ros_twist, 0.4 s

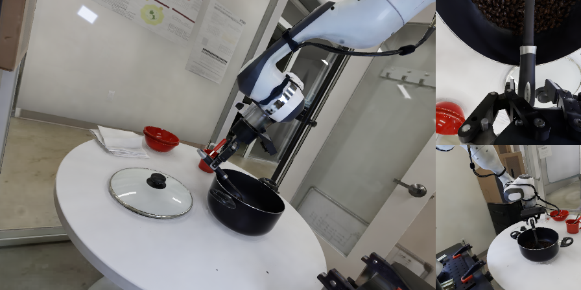R 640 -9 138, 19 24 -95, -74 67 2, 52. Camera 142 458 369, 72 -65 -24, -53 -75 40

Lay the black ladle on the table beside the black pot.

twist: {linear: {x: 0.005, y: 0.006, z: -0.024}, angular: {x: 0.00, y: 0.00, z: 0.00}}
gripper: {position: 0.052}
